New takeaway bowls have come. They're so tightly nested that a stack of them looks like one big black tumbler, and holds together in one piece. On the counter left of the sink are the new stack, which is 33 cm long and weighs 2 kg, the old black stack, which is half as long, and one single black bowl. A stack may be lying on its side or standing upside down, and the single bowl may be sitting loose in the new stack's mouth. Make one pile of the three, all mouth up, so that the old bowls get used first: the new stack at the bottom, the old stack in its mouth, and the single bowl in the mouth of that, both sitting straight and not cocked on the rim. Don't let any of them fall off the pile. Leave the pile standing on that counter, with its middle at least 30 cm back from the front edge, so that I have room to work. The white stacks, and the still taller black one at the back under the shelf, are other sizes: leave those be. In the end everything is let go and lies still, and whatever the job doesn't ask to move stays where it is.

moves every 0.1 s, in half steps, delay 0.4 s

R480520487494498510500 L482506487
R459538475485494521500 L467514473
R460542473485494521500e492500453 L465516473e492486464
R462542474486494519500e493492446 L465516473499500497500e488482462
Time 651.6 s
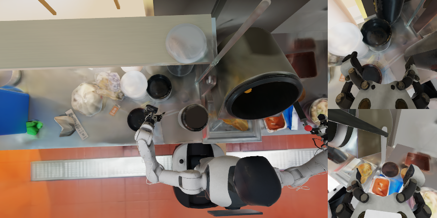C586 R738793260450525583585498552121e727820157 L489824274526559577594502467121e489825159

R455552470480494521500 L461518469
R459548472481494519500 L461516471
R457544471482494517500 L465514473501500498500
R453546469482494517500e489486449 L465516473e496488469
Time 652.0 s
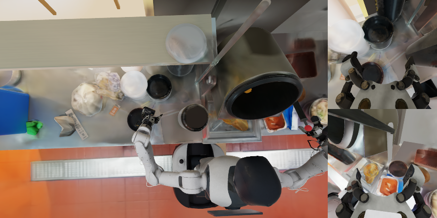C586 R731798256444525579583513555121e726822152 L484825270527558577594502466121e489825155

R452548468481494516500e490478444 L463518472e494484468
R453554466477496514500 L464518471
R450550467477496514500 L466514472501500498500
R448550466478494512500e490478456 L465514473
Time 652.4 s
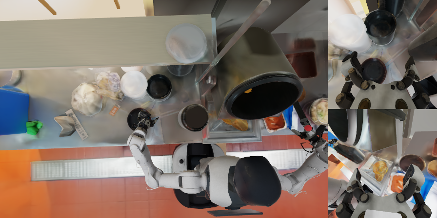C586 R722807251437526573577531556121e723822144 L477828264528558577594502465121e489823151

R465534476486496508500e499470464 L474512481e496488483
R466536474484496507500 L476510483e494484482
R455540470480496506500 L473512476
R448546466477494507500 L465514473499500497500
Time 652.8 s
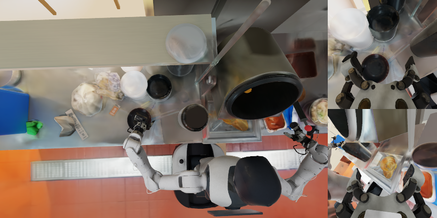C586 R712816244432529567571547552121e721820135 L470831259528558577593502464121e488821146

R464534475485496505500e499470476 L476508483
R464532475485496502500e503464476 L474510481
R453542469477494500500 L471510478
R446544466477492500500 L465514473e493482484
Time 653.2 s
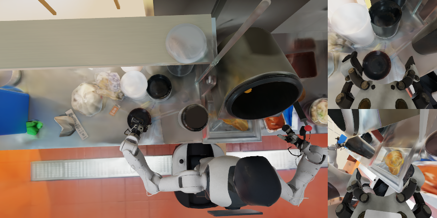C586 R704823239428534561567557548121e720816129 L465833255529557577593501464121e488820143

R463532477483496501500 L477510481501500498500e492480486
R462532479482496498500e505472489 L475512480
R453538473480494495500e508466491 L468514476
R441544466476490492500 L462516470e457362452
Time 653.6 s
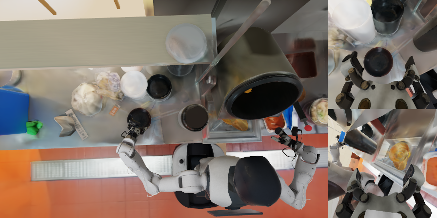C586 R695831234426540554565563542121e719811125 L460835251530557577593500464121e487818142

R462528479484494495500 L476524474493502503500e470396472
R459526482485494493500 L490524482492502502500
R450534478480492490500 L497508493
R439536474479490489500
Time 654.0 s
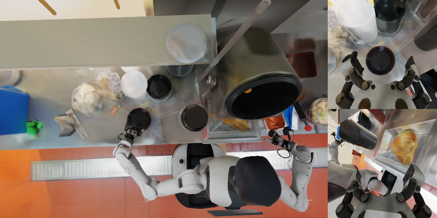C586 R687838229425549545565567535121e720807123 L454835248530553579593500464121e484809137

R438536478480488487500
R434536481481488486500 Le497480498
R432536481482486484500 Le494478499
R428534486484484483500 L499504497
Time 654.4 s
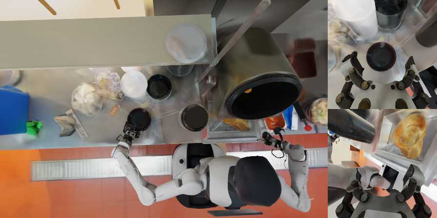C586 R678845225427558535568568529121e722804124 L452839245530556577593500463121e481798134

R430532492489484484500
R429532494491484485500
R449520494494488491500
R449518499498486492500 Le496478500
